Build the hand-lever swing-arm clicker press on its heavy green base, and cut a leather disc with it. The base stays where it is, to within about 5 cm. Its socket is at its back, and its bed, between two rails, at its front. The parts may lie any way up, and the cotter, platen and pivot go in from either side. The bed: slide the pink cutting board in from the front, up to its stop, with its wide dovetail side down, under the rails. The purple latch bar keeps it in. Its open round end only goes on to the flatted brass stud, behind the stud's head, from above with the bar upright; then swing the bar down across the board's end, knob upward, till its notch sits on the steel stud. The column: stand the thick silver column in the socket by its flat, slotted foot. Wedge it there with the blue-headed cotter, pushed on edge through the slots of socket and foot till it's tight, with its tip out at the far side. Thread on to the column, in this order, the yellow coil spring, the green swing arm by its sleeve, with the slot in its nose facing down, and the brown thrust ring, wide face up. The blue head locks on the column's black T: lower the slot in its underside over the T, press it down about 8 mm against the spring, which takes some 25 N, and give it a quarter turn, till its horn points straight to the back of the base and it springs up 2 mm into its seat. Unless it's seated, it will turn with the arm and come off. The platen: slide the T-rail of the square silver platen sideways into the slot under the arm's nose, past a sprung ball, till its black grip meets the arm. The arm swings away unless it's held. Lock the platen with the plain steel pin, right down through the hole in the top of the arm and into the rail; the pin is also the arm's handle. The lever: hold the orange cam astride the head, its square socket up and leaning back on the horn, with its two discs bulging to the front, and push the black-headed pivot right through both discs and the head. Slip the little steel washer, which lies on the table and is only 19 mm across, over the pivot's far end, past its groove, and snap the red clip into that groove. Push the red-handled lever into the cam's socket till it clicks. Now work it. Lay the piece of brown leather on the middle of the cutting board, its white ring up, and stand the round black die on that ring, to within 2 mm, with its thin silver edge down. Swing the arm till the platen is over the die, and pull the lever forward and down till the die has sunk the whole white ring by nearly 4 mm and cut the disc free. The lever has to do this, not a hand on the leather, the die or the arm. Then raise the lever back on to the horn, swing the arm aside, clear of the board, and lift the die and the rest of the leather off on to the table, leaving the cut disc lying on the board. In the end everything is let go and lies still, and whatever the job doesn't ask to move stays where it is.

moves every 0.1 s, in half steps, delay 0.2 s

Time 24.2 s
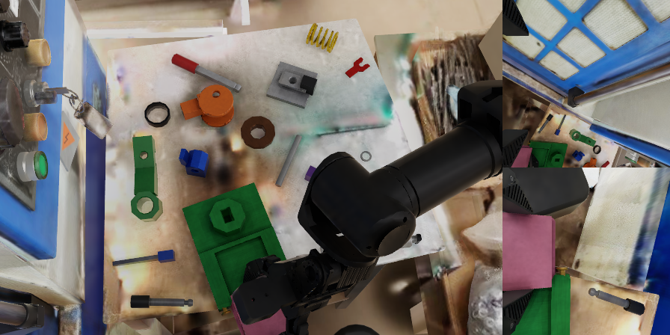C568 R504756287463591484463501593090e595680332 L448629233468584544581500559108e483596131

R489502521
R489502521
R489502521503504502490
R489502521503504502490
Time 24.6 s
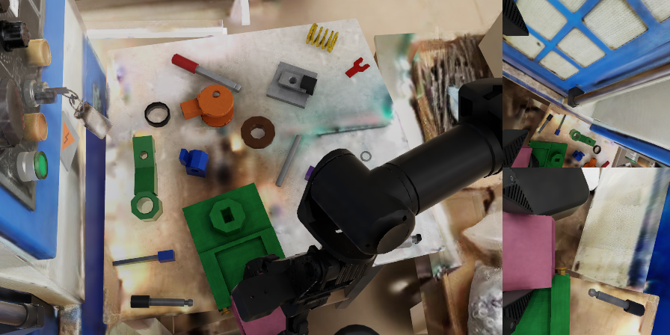C568 R504756287463591483462502593090e595680332 L448629233468584544581500559108e483596131

R489502521506504501490
R489502521506504501490
R489502521503504502490
R489502521503504502490
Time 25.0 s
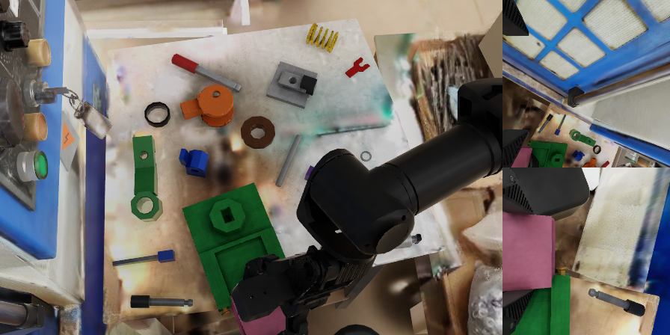C568 R504756287464592483462502593090e595680332 L448629233468584544581500559108e483596131

R489502521503504502490
R489502521505504503490
R489502521505504503490
R489502521505504503490
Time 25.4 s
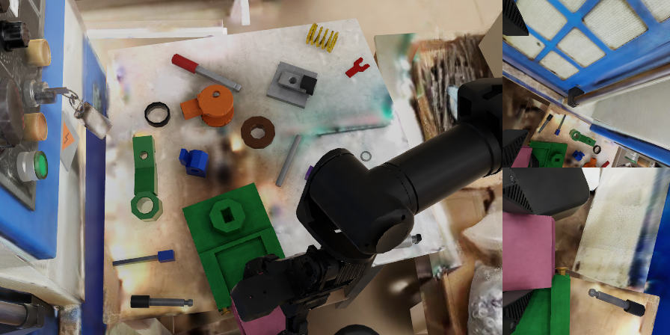C568 R504756287464592483462502593090e595680332 L448629233468584544581500559108e483596131

R489502521505504503490
R489502521505504503490
R492502516505504503490
R493502512505504503490
R495500508
R497500505
R499500497
R504498486
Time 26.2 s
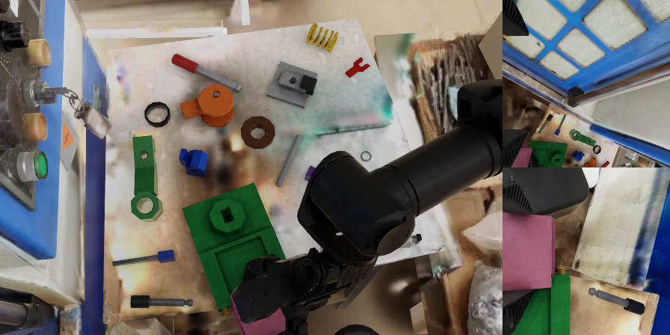C568 R503756288462591486464500593090e595680332 L448629233468584544581500559108e483596131

R507496481
R506496483
R507496478
R509496475
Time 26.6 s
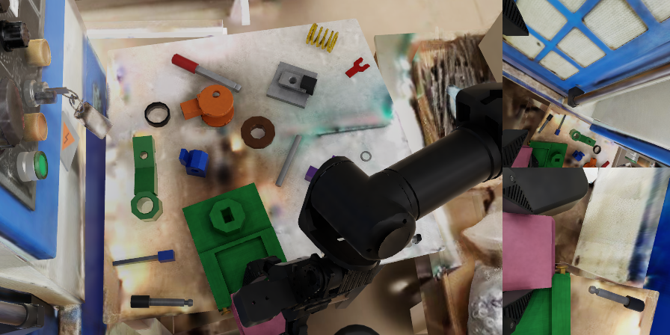C568 R504756287461591488465498594090e595681331 L448629233468584544581500559108e483596131

R509496475
R508494476
R507494478494496499490
R501496487
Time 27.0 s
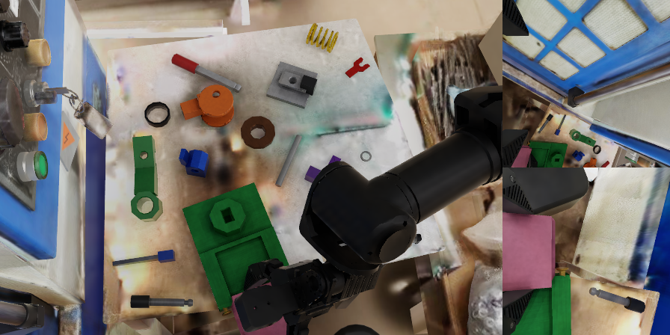C568 R505756285462592487465498594090e595682331 L448629233468584544581500559108e483596131

hold
hold
hold
R500498500
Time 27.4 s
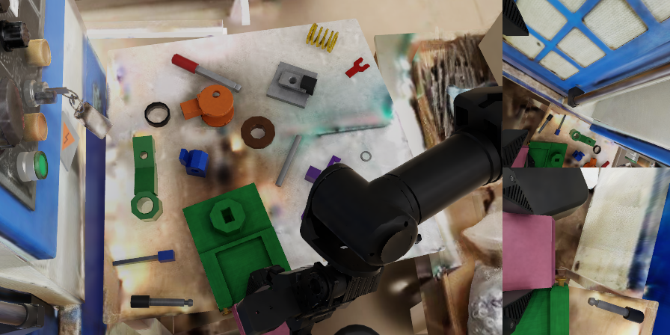C568 R505756283462591485464500593090e595682331 L448629233468584544581500559108e483596131

R502498501501500498490
R503498499
hold
R497498508
R496500514
R492500521
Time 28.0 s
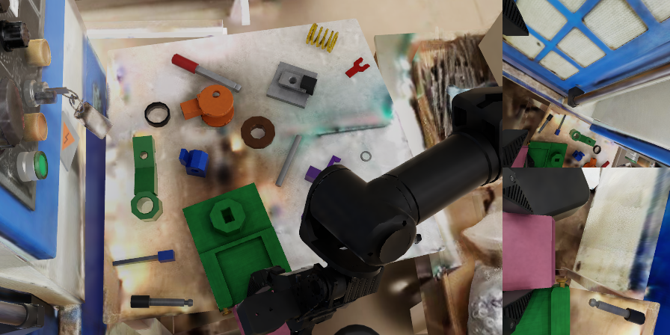C568 R505756282463592485464500593090e594682331 L448629233468584544581500559108e483596131

R492498521
R493498519
R492498521
R492498516e495488508
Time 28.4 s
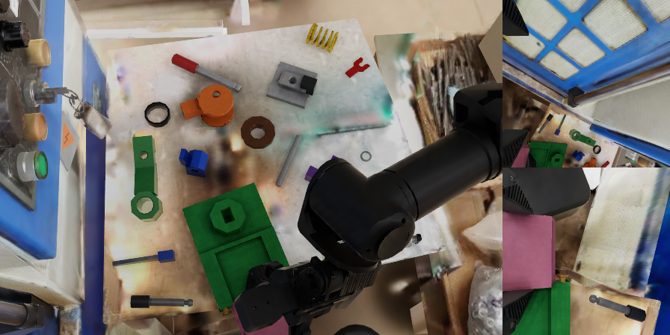C568 R505756285463592485463500593090e594681332 L448629233468584544581500559108e483596131

R492498516e495486508
R494498517
R493498515
R493500515
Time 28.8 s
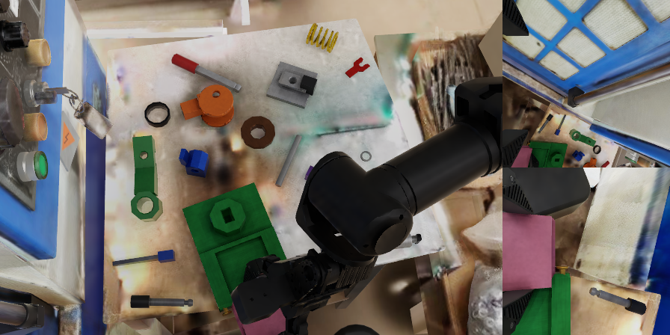C568 R504756287464592484463501593090e594679333 L448629233468584544581500559108e483596131

R494500513
R494500513
R493500515
R493500515
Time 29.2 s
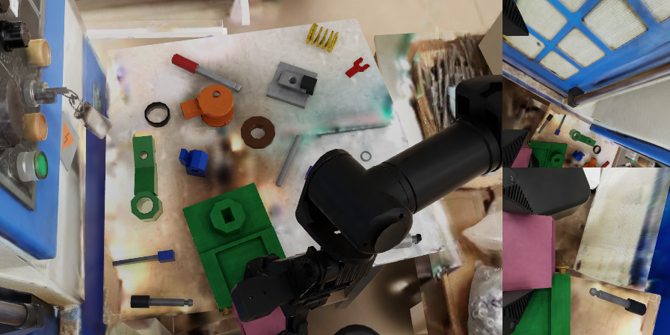C568 R504756287464592484463501593090e594679333 L448629233468584544581500559108e483596131

R494500513
R494500513
R494500513
R494500513
R494500513
R494500513
R494500513
R494500513
R495498511
R495498511
R498498503
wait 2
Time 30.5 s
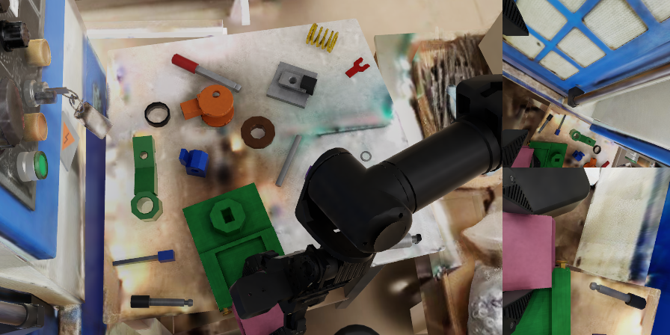C568 R503756289463592486464500593090e595679333 L448629233468584544581500559108e483596131

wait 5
R501498498500500500514
R500498500500500500509
R498498499500500500506
R502502497
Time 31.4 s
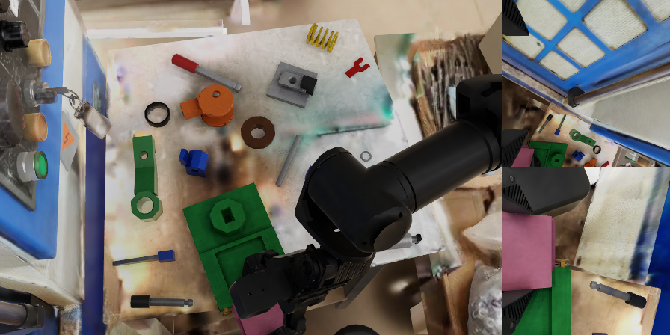C568 R503756289463592486464499593096e594679333 L448629233468584544581500559108e483596131

R502502497
R502502497
R502502497
R501498494510500504500
R503494492522500507500
R507494481524498508500
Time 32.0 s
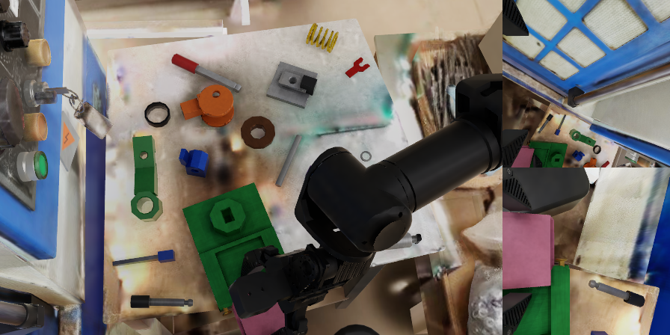C568 R502755290461592490465495594098e594680333 L448629233468584544581500559108e483596131

R508498476521496508500
R510504480511496502500
R507508488
R504508498
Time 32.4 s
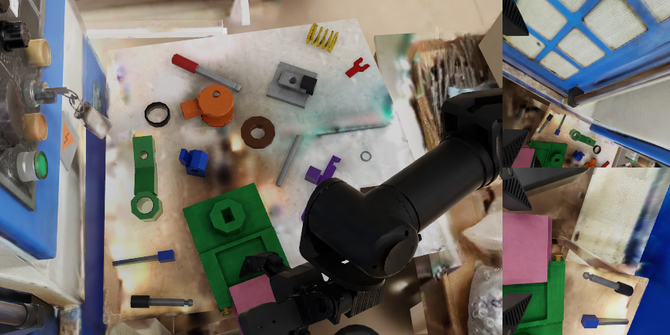C568 R502753289455589505465478591098e592683331 L448629233468584544581500559108e483596131

R503508502
R500506514e503480511
R496506526e505474515
R493506533
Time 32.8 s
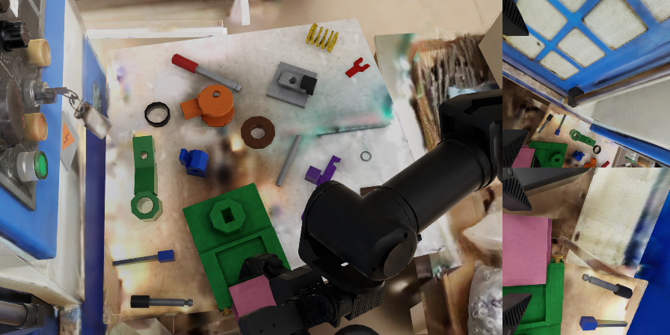C568 R501753290456590504465479591098e591682331 L448629233468584544581500559108e483596131

R492506535
R493506533
R491506532
R491506532
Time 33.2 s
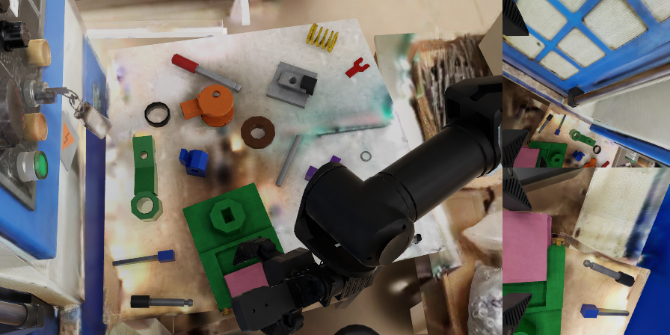C568 R499753297456590504464479591098e592678334 L448629233468584544581500559108e483596131

R494506529
R498506518
R501508513
R501508513
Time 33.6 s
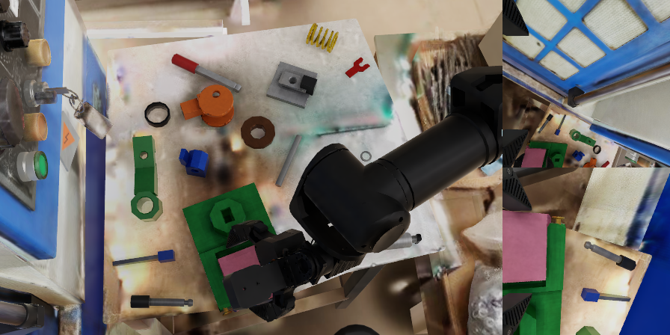C568 R496752303456589504465478591098e592676335 L448629233468584544581500559108e483596131

R504508509
R503508507
R502510508
R502508508
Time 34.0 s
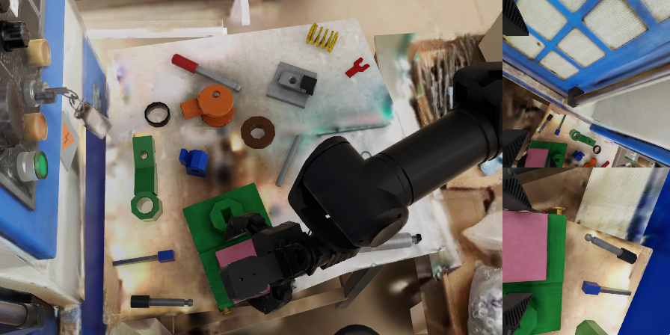C568 R495752305456590504464479591098e592675335 L448629233468584544581500559108e483596131

R502508508
R502506508
R505506503
R507506497
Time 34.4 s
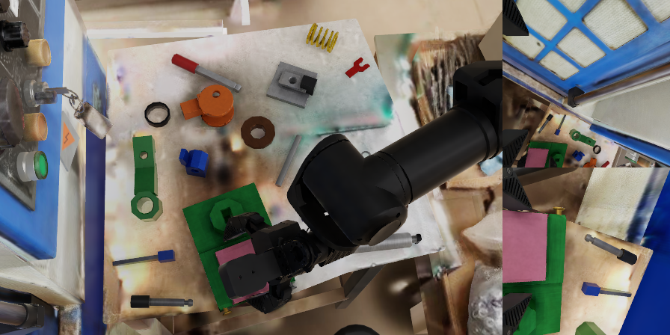C568 R495753305456590503464480591098e592675335 L448629233468584544581500559108e483596131

R509506494
R509508489
R508508491
R506506490
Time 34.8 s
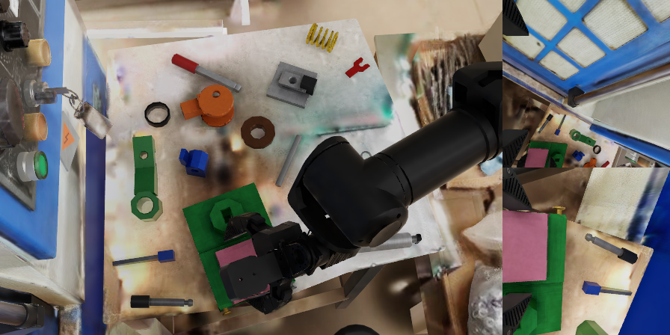C568 R496753305456590505465478591098e592675335 L448629233468584544581500559108e483596131

R505506492
R505506492
R504506493
R504506493
R506506494
R506506494
R506506494
R506504494
R506504494
R503504495
R503504495
R503504495
R506476494
R507448493
R512448526493490507500
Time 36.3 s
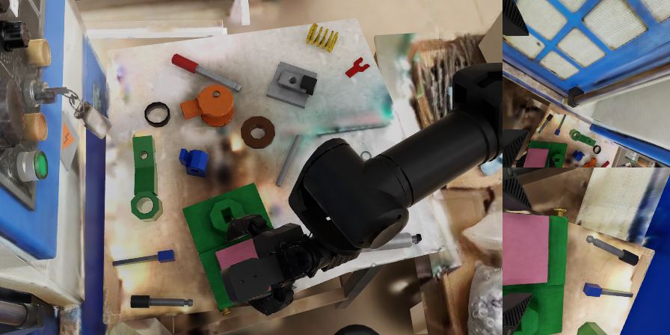C568 R498752303458591503464480591098e595673335 L448629233468584544581500559108e483596131

R526468552486480510500
R536486551492484505500e589432494
R545502545492484502488
R544508546486478503488
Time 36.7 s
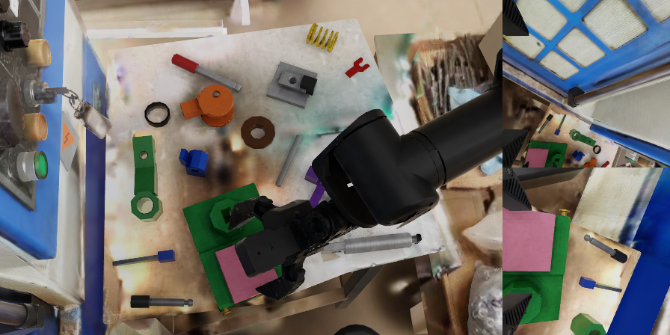C568 R500744311453588494457483588098e605663335 L448629233468584544581500559108e483596131

R545516552490486501490
R545516552490486501488
R546514550485480502491
R543516555490486501493
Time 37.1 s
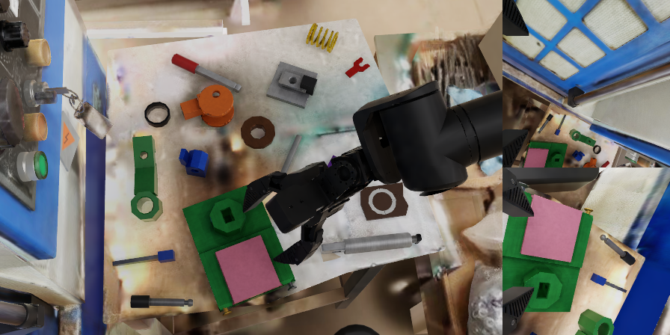C568 R506743318451584478443489582084e617654332 L448629233468584544581500559108e483596131

R541516554489486503489
R544512554485480505491
R541516554490486501493
R539516551489486503489
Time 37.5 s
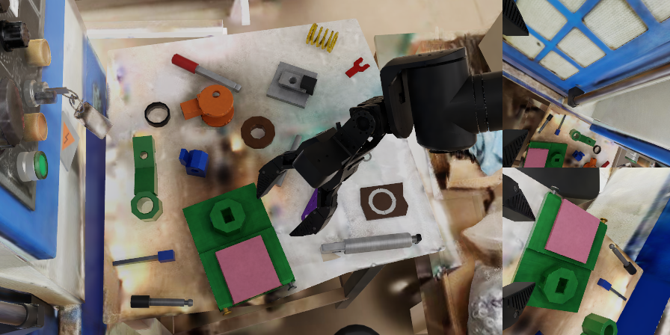C568 R514744329452580463432493573072e620652331 L448629233468584544581500559108e483596131

R539512551485480505491
R539516551489486503493
R534512547489484503489
R537512547486482503490
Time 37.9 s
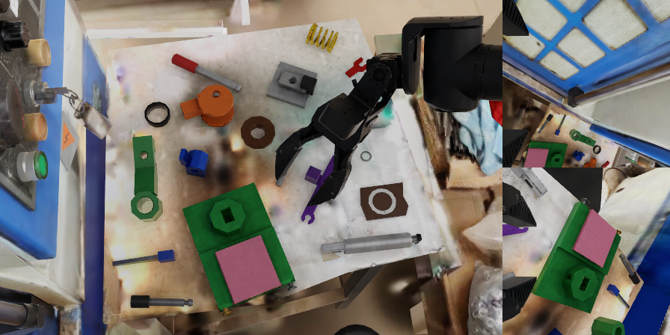C568 R521745339455575451424496565062e616657332 L448629233468584544581500559108e483596131

R529512551488486504493
R514508530494494501500
R508504524496494502491
R513498525495490504491
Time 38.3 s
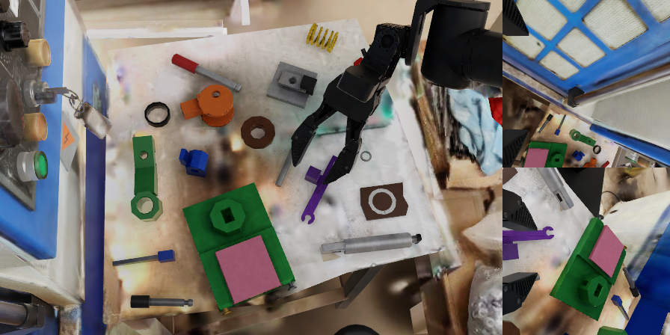C568 R527747346460570441417500556053e609664334 L448629233468584544581500559108e483596131

R511502528495494504493
R508500524496496502500
R506500520499496502500
R504498517498496503500
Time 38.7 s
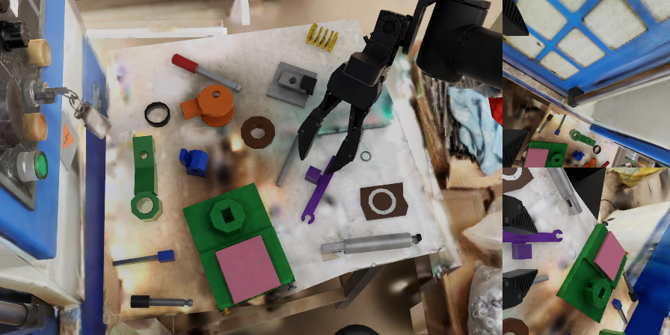C568 R530747350463566435414501551045e603669335 L448629233468584544581500559108e483596131

R503498514
R503500514499498502500
R506500513496496502500
R503500511
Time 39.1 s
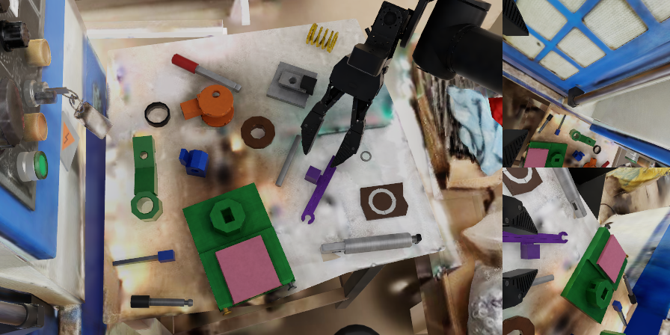C568 R532747353464565433412501548045e598673335 L448629233468584544581500559108e483596131

R497500508
R500498504
hold
hold
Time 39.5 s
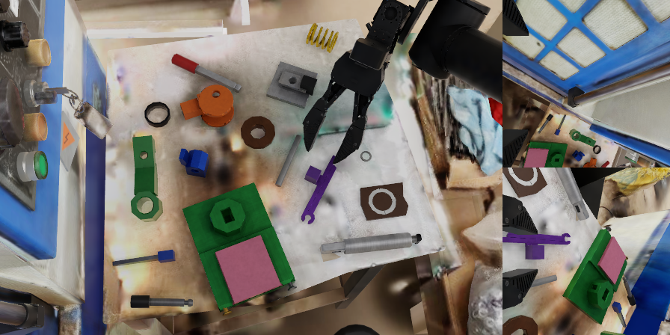C568 R532747354464564432412501547045e595675335 L448629233468584544581500559108e483596131

hold
R493510489502498501491
R487520480500498500491
R490524475498498499493
R493522477
R498520477
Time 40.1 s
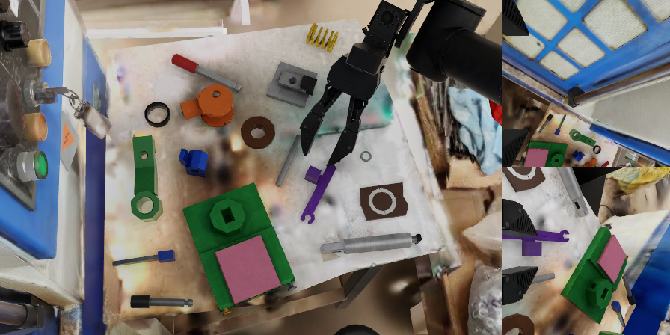C568 R530749352463564432412499547037e595675335 L448629233468584544581500559108e483596131

R500518481
R502516485
R501516487
R501514487
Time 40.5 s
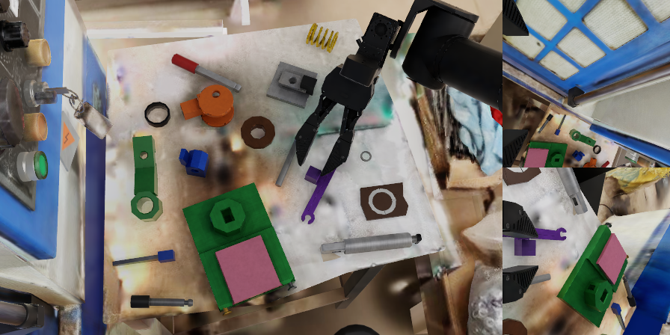C568 R528752349463564432412499547036e595676334 L448629233468584544581500559108e483596131

R501514487e503494502
R503512488
R504508493
R505506496
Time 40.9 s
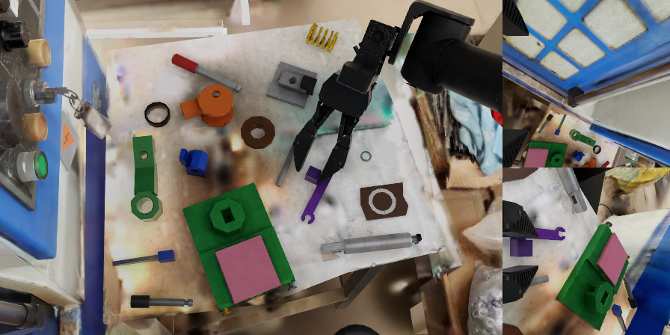C568 R528753347464564432412500547036e595676334 L448629233468584544581500559108e483596131

R505506496
R505504496
R505504496
R505506496
R504506498501500498465
